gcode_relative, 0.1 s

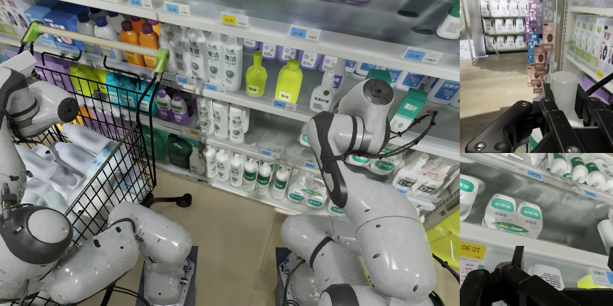R 351 -304 402, 47 -1 -88, 0 100 -1, 88. L 422 750 550, 53 84 -9, 85 -53 -1, 27. Camera -311 16 1141, 60 1 -80, 2 -100 0

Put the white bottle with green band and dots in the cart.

T2 G91 G1 X1.1 Y-0.2 Z-11.5 A0.1 B0.2 C-0.1 S0.0
